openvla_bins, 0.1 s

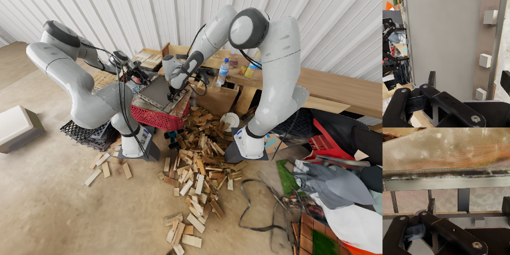R -135 -246 936, 0 49 87, -55 73 -41, 88. L -373 -386 992, 69 67 28, -48 13 87, 87. Camera 718, 0 -49 -87

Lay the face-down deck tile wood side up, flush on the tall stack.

129 128 128 128 128 128 255 132 129 125 128 128 128 255
